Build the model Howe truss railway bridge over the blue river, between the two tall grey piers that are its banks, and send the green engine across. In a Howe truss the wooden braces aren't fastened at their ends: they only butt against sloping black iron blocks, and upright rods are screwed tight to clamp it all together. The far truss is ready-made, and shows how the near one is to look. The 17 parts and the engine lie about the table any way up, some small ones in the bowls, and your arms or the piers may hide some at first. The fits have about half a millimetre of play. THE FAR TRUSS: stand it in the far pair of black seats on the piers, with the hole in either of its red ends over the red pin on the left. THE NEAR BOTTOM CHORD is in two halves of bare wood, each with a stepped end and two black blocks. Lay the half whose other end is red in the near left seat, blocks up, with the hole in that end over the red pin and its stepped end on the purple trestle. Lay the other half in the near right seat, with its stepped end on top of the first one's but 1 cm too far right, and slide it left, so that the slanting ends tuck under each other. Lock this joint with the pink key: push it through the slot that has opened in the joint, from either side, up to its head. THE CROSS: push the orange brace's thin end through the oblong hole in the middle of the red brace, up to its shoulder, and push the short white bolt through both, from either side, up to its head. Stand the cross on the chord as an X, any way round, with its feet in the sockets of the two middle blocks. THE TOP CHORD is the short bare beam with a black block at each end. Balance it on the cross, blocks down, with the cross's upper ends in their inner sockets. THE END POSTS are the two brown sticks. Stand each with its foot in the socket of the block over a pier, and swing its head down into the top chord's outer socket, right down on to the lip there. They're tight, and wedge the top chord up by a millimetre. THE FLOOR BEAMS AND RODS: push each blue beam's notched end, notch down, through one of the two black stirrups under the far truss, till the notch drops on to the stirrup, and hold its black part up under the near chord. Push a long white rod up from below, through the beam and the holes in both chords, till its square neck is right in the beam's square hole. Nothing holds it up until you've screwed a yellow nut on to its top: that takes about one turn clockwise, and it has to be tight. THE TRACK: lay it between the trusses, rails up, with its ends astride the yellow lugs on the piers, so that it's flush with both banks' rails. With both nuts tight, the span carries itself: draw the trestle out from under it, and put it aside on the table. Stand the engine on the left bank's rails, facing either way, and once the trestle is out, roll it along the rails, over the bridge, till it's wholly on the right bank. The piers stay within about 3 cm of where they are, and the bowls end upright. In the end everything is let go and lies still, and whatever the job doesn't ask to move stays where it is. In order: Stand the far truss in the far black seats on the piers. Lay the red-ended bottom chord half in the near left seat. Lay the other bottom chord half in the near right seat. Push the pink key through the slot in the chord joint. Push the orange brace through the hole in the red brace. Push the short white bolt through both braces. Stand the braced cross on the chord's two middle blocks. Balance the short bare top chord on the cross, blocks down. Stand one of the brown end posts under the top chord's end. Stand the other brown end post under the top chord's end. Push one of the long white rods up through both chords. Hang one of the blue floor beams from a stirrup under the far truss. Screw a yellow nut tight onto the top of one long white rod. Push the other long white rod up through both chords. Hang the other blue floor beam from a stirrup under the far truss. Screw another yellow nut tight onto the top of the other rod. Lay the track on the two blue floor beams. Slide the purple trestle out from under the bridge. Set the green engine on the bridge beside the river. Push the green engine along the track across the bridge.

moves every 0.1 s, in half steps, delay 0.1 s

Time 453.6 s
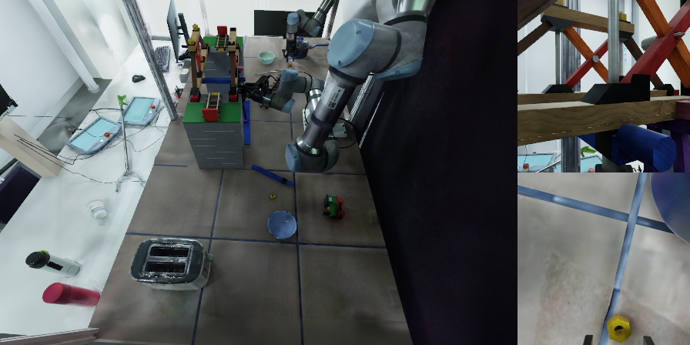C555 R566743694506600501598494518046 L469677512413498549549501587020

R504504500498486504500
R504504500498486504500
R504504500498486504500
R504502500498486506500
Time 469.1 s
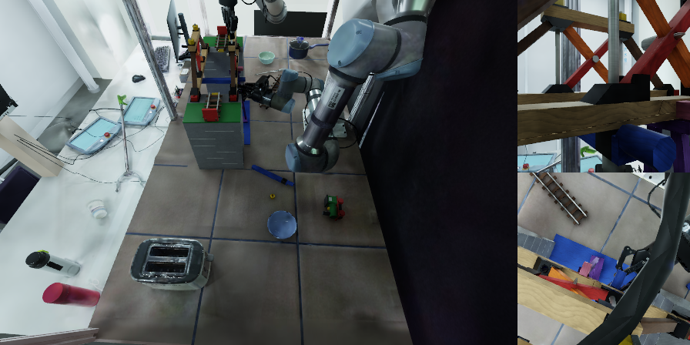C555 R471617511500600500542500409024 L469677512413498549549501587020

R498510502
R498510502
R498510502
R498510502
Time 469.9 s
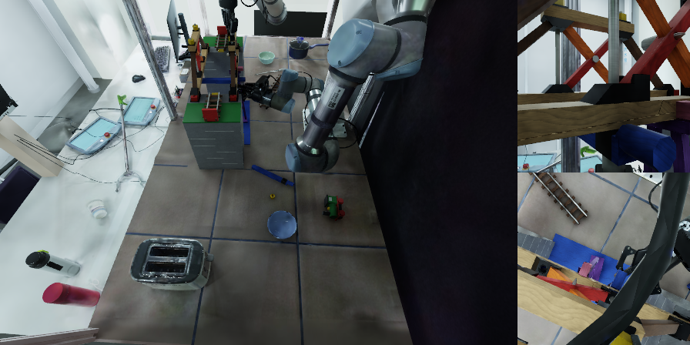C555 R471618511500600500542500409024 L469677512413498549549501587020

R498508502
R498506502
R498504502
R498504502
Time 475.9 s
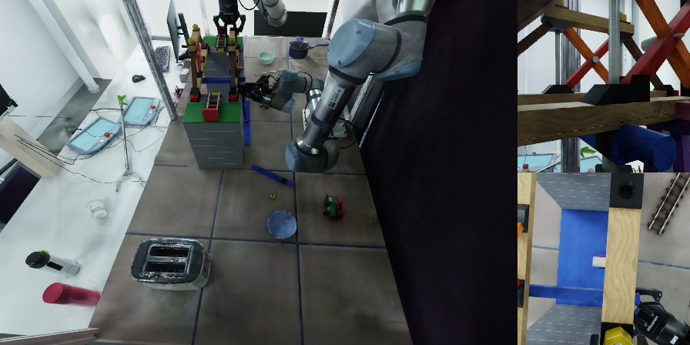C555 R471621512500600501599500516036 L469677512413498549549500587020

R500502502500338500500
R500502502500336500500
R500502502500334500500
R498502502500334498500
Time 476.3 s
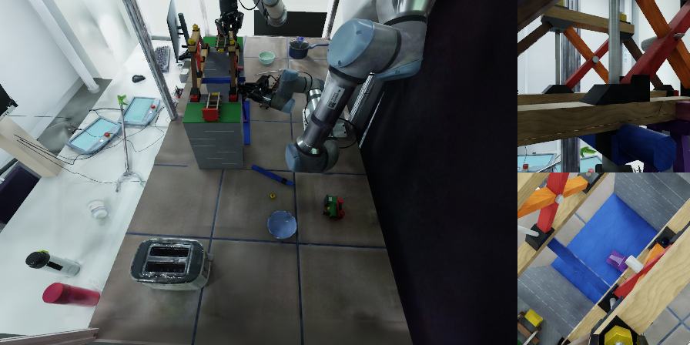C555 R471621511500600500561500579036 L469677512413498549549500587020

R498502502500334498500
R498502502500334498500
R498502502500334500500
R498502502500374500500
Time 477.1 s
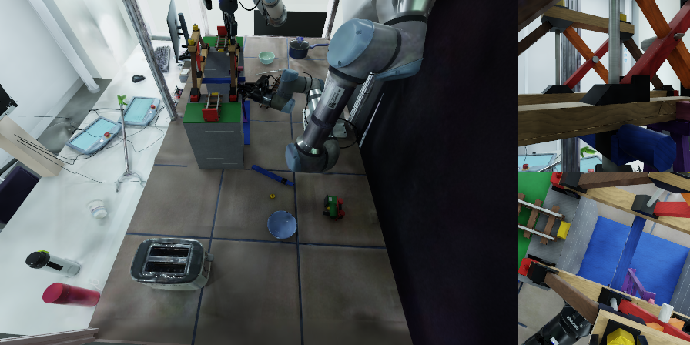C555 R471621511500600501463499593036 L469677512413498549549500587020

hold
R500502502498498500473
R500502500498500500476
R500502500498502500476
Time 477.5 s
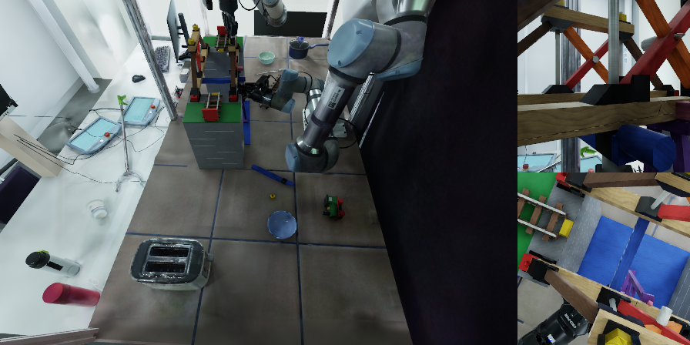C555 R471621512500600501459499591024 L469677512413498549549500587020

R500502500500502500476
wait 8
R500502500500540500490
R500502500500576500490
R500502500500610500490
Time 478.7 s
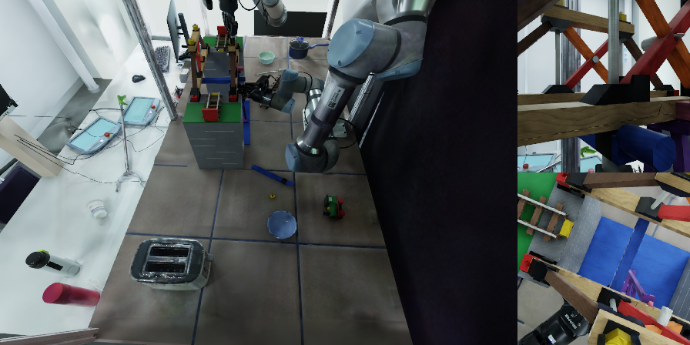C555 R470621512500600500463500593024 L469677512413498549549500587020

R500502500500632500490
R500502500500644500490
R500502502500650500490
R500502502500618500490
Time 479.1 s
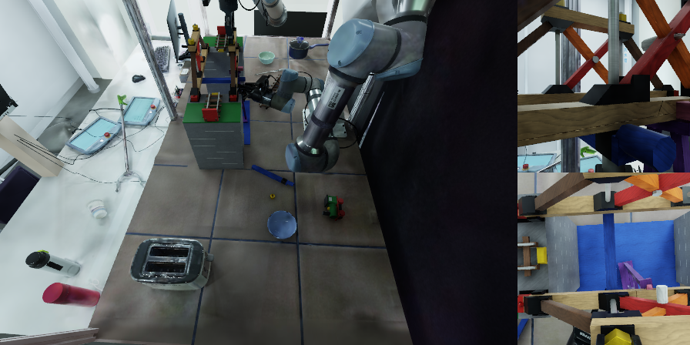C555 R470621512500600500519500598026 L469677512413498549549500587020

R500500500500582500474
R500500500500548500473
R500500500500526500473
R500500500500514500490
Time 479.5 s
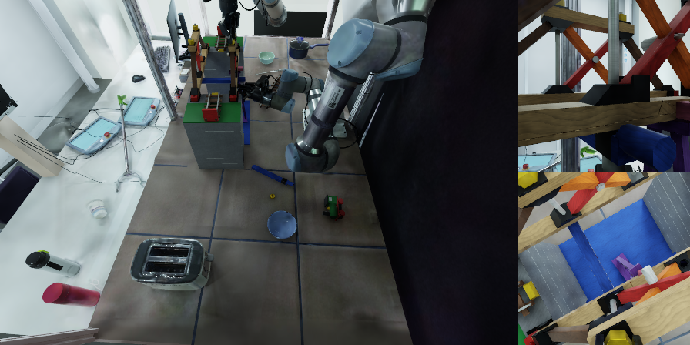C555 R470621512500600500549500587027 L469677512413498549549500587020

R500500500500508500490
hold
hold
hold
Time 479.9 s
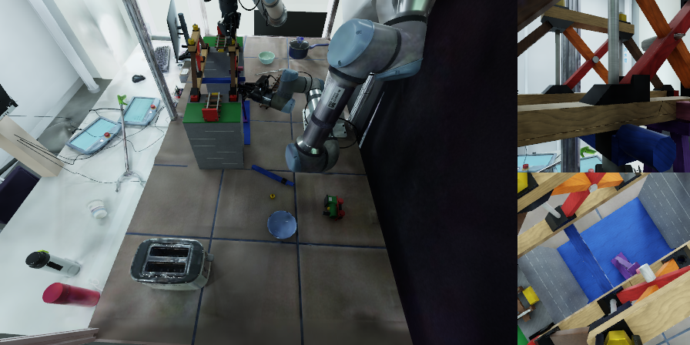C555 R470621512500600500553500585026 L469677512413498549549500587020

hold
R500500500500498500515 L500502500500500500514
R500500500500498500515 L500502500500500500512
R500500500500498500515 L500502500500500500512
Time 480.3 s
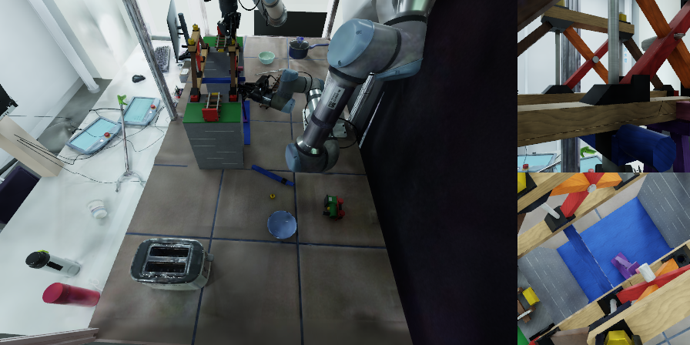C555 R470621512500600500553500585026 L469677512413498549549500587020

R500500500500496500515 L500502500500500500512
R500500500500496500515 L500500500500500500506
hold
hold
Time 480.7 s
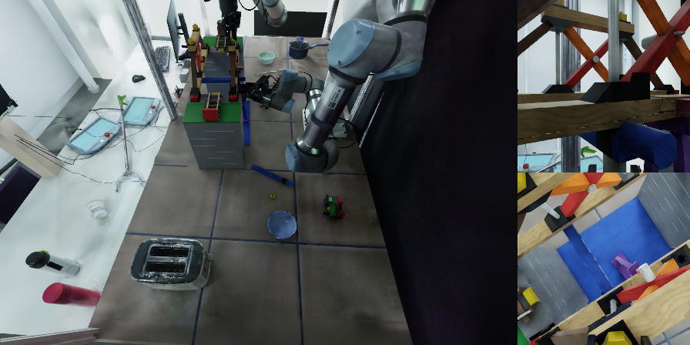C555 R470621512500600500553500585041 L469677512413498549549501587032

hold
hold
hold
hold
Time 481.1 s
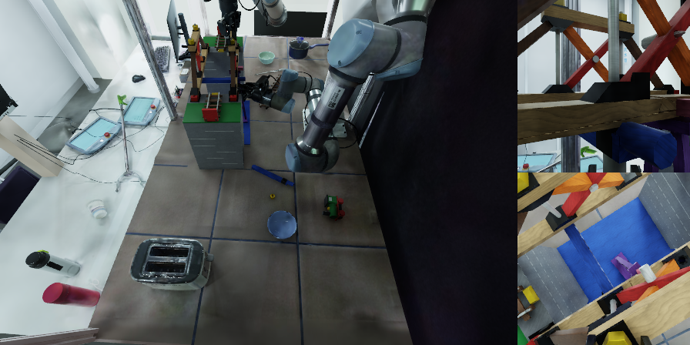C555 R470621512500600500552500586041 L469677512413498549549501587032

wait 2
R500490500 L502508500
R500482500 L502514500
R500474500 L502520500
R500468502 L502524500
R498466502 L502524500
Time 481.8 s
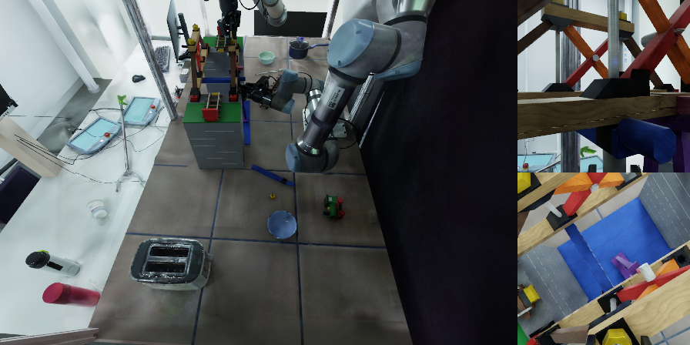C555 R471620511500600500552500586041 L470678512413498549549500587032

R498468502 L502522498
R498472502 L502520498
R498474502 L502518498
R498476502 L502518500
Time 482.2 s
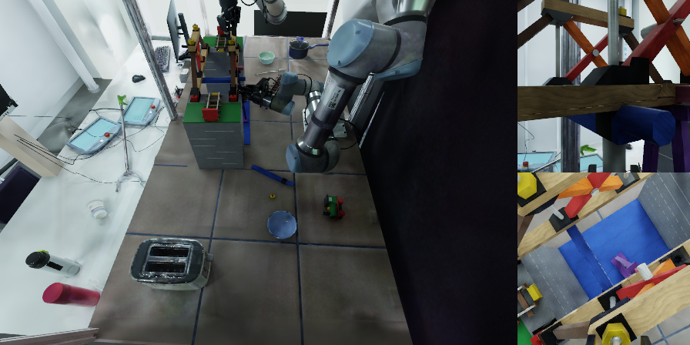C555 R471616511500600500552500586041 L470681512413498549549500587032

R498478500 L502516500
R500478500 L502516500
R500480500 L502514500
R500482502 L502514498
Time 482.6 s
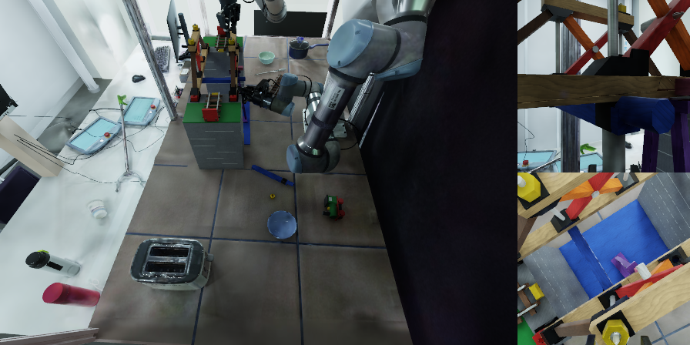C555 R471614511500600500552500586041 L470682512413498549549500587032

R498482502 L502512498
R498484502 L500512498
R498486502 L500510500
R498486502 L500510500
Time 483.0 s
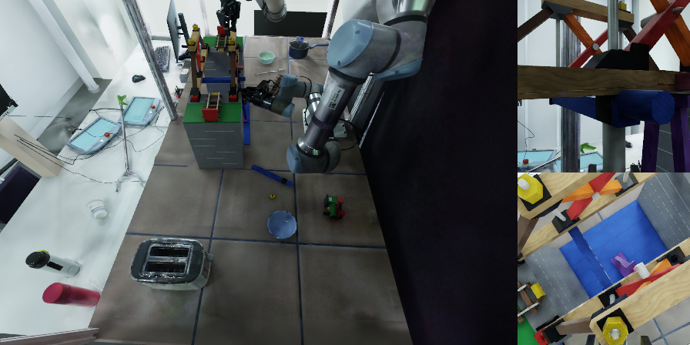C555 R471612511500600500552500586041 L470683512413498549549500587032

R498488502 L500510500
R498488500 L502508500
R498488500 L502508500
R498488500 L502508500
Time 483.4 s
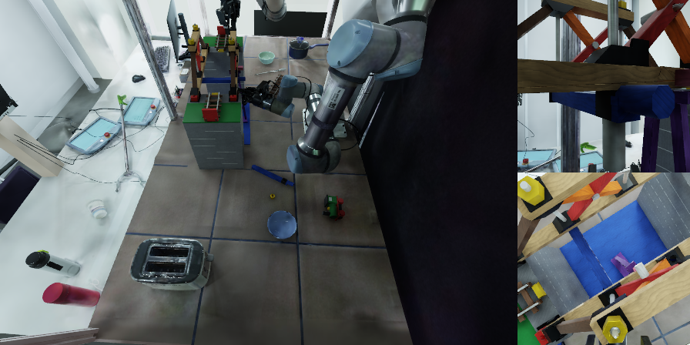C555 R471611512500600500552500586041 L470684512413498549549500587032

R498488502 L502508498
R500488502 L500508498
R500488502 L500510498
R500488502 L500510500
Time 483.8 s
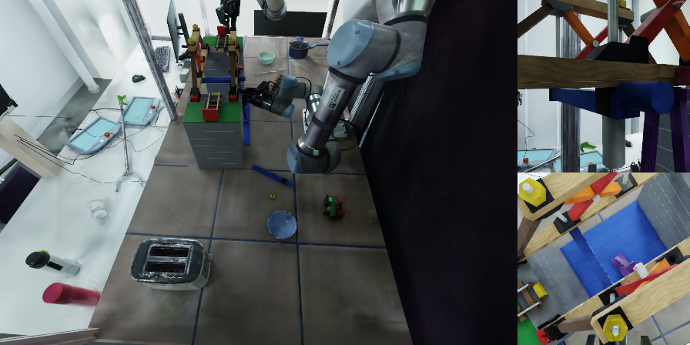C555 R471610511500600500552500586041 L470685512413498549549500587032

R498488502 L502508500
R498490500 L502506500
R498492500 L502506500
R498494500 L500504500
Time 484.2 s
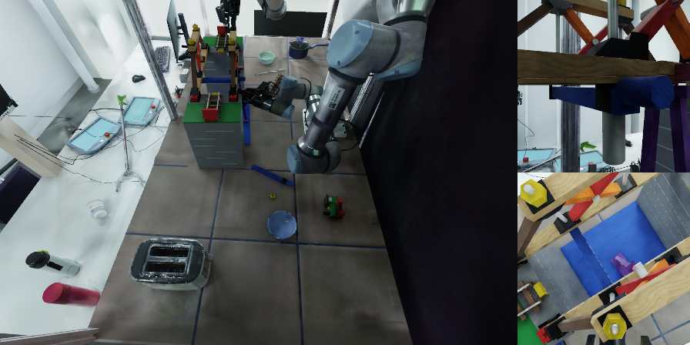C555 R471609511500600500552500586041 L470685512413498549549500587032

R498496502
R498496502
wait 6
R498502506
R492504529
R482506565498494500500
R470510612496490502500
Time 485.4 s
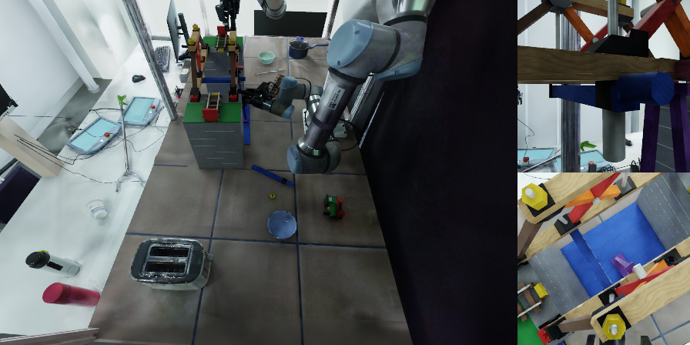C555 R470609513500600500552500586041 L470686512413498548548500587032

R463514660494486502500
R461514706492482504500
R470512750492480506500
R479508703494484506500
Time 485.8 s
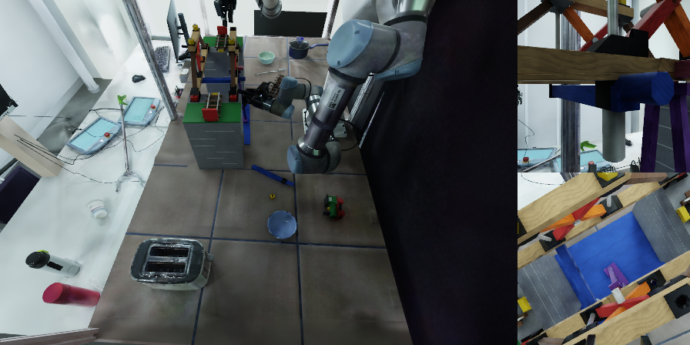C555 R466610530499600498547503588041 L470686512413498549549501587032

R493506731492480508500
R512502756491478511500
R515502707492482508500
R537498740491478511500
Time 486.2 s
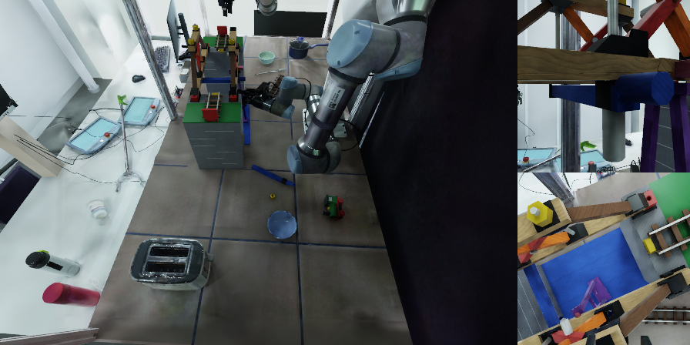C555 R464610562495600494538508592041 L470686512413498549549501587032

R562496761489476513500
R558496711491480511500
R585496734491478515500
R613496742491476519500
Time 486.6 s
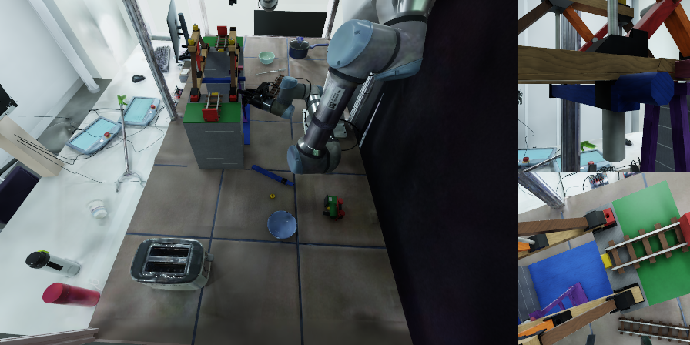C555 R470610589491599489529513595041 L470686512413498549549501587032

R597496693493480514500
R625496701491478519500
R649498698491476521500
R677500699491474525500
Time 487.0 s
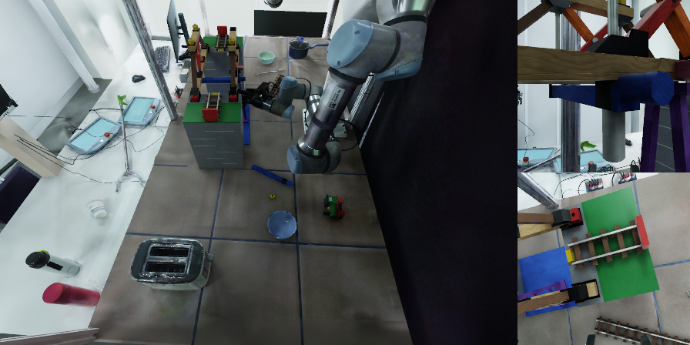C555 R484609615485598484519518596041 L470686512413498549549501587032

R647502652493480520500
R658504638493480520500
R659506617493480520500
R664508605495480522500
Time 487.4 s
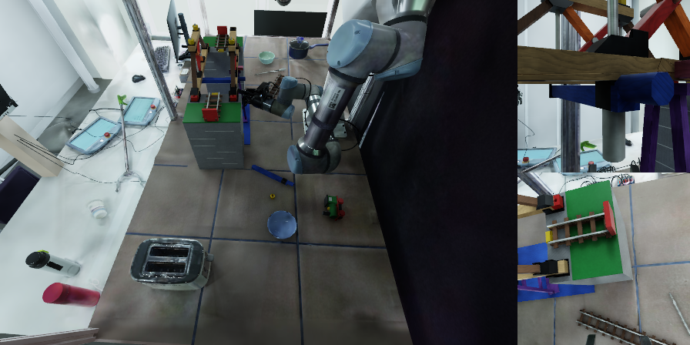C555 R503609634478595480508523597041 L470686512413498549549500587032

R657508588495482522500
R636510567497484520500
R603508544497488514500
R568506526499492510500
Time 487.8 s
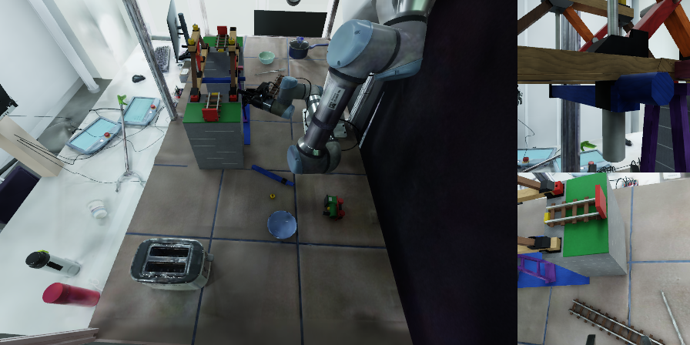C555 R520610645471593476499525597041 L470686512413498549549500587032

R541504514498496504500
R522502507
R512502503
R506502502
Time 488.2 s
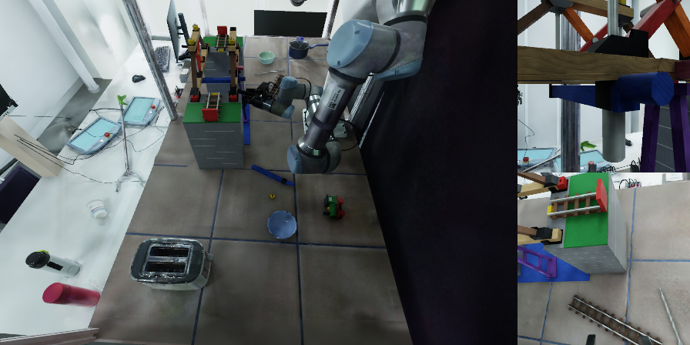C555 R525610646470592475497525597041 L470686512413498549549500587032

R504502502
hold
hold
R498504500
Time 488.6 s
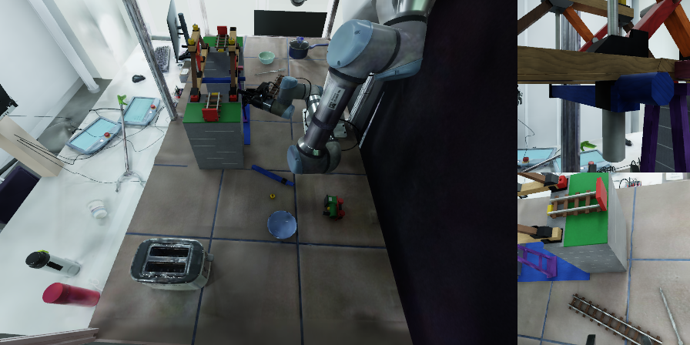C555 R526610647470592475497526597041 L470686512413498549549500587032

R492514500502498498500
R482530503504498496500
R472552506505496490500
R460576508507494486500
R453602511509492481500
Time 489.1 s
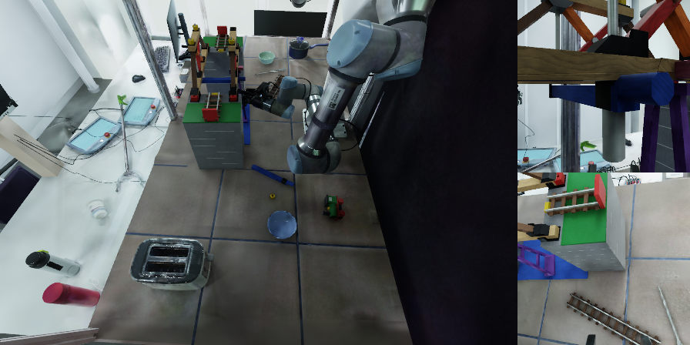C555 R524613647472593476496524597041 L470686512413498549549500587032

R449628513509490479500
R449656515511490477500
R453682519513488475500
R463708522515486473500
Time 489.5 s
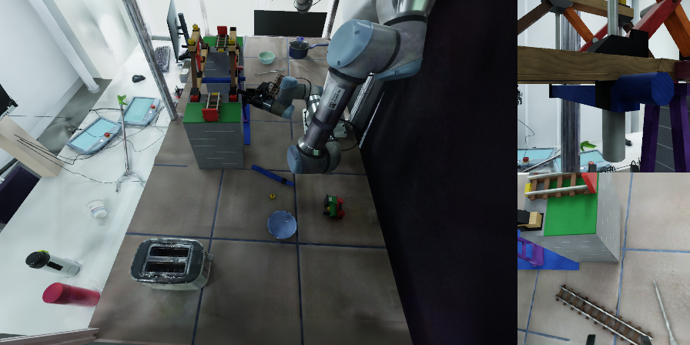C555 R517630649482596479494521598041 L470686512413498549549500587032

R475730527517486473500
R494750532517484473500
R514764539519484473500
R518704533515486479500
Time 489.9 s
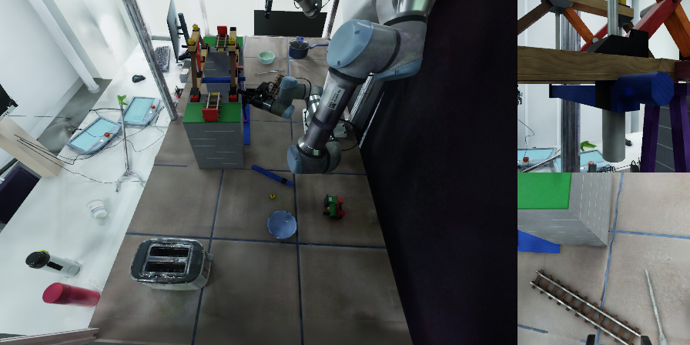C555 R515654651493598484491516598041 L470686512413498549549500587032

R536708540515486479500
R555712547515486479500
R577726558515484479500
R598734567515482479500
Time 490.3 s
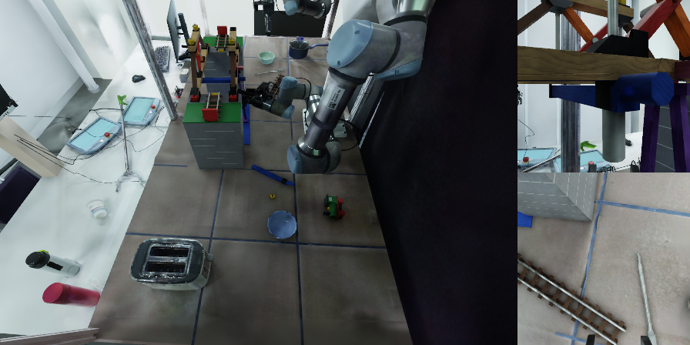C555 R518680656503599490486511598041 L470686512413498549549500587032

R581680556511486485500
R593670561511486485500
R602656569511486487500
R612652576511486487500
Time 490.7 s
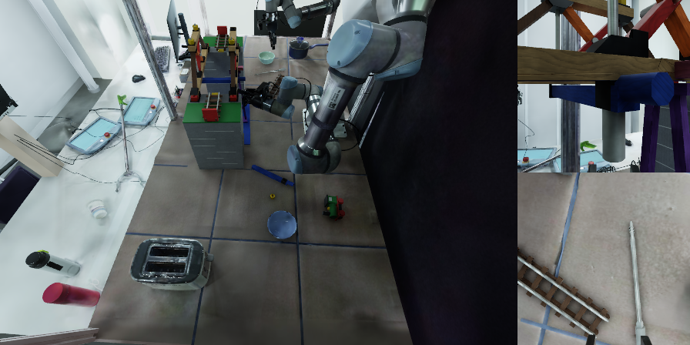C555 R529704663511599495480507598041 L470686512413498549549500587032

R619644582511486487500
R617626582511486487500
R606604574509488489500
R588580563508490492500
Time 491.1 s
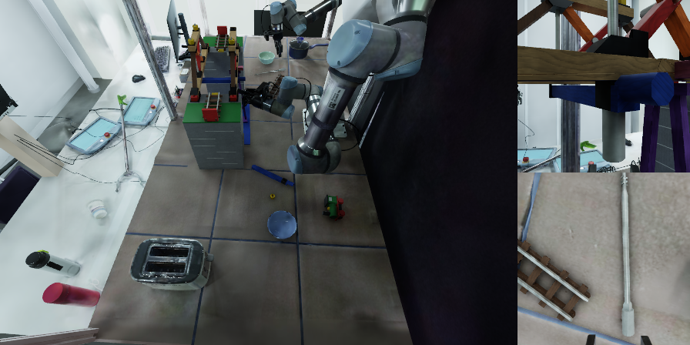C555 R544723674517599501474503597041 L470686512413498549549500587032

R565556549506494494500
R542534532504496496500
R523520519
R513512509
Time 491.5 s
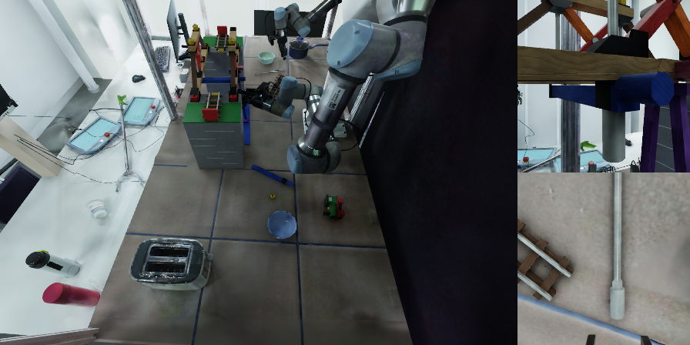C555 R552729679519598504471502596041 L470686512413498549549500587032

R506506506
R502504502
hold
hold
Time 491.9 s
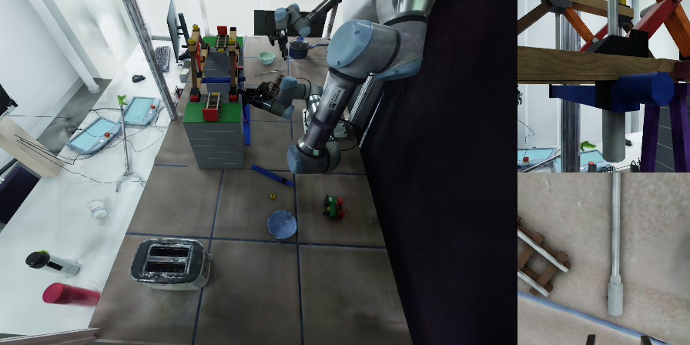C555 R552730680519598505471501596041 L470686512413498549549500587032

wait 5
R498512498
R498524498
R496536498502500500500
R496536498
R496540498504500500500
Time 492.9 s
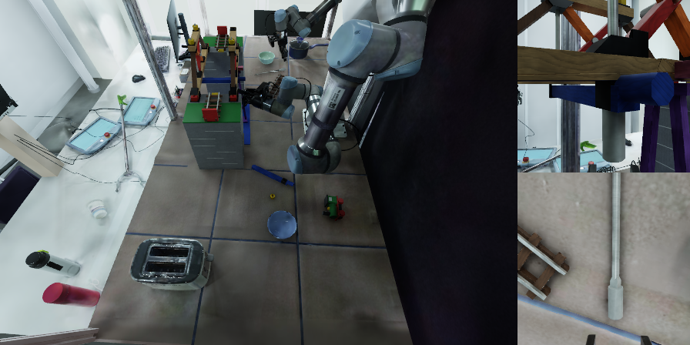C555 R552732679519598505471501596041 L470686512413498549549500587032

R496542498
R496544498504498500500
R496546498
R496548498504498500500
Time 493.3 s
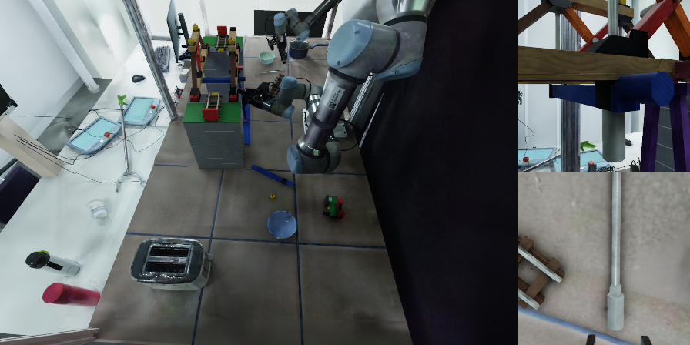C555 R551738679519598506471500596041 L470686512413498549549500587032

R498538500
R500540500
R502540502
R504544502
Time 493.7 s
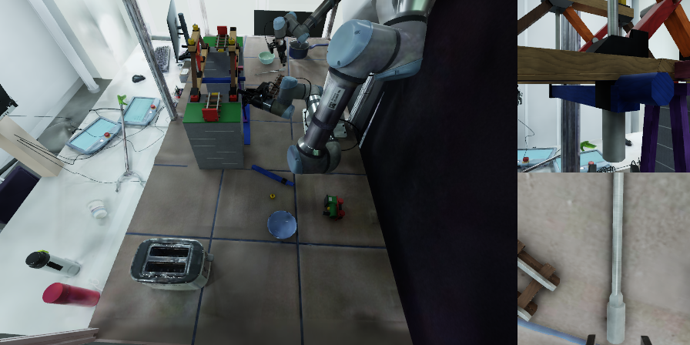C555 R551743679519598508470498596041 L470686512413498549549500587032

R504538502
R506540504
R506540504
R506532504
